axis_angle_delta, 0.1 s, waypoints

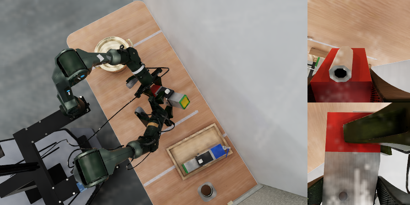R 362 -41 135, 71 57 -41, -15 70 70, 64. L 349 6 90, 21 -77 -61, 90 39 -18, 48. Camera 213 -201 1102, 10 18 -98, 87 -49 0

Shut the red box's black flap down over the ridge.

right position: -0.1 -0.1 -0.2; rotation: 0.50 -0.41 0.76 1.2; gripper: 5.0
left position: -0.1 0.0 -0.1; rotation: 0.23 -0.53 -0.81 0.4; gripper: 0.3
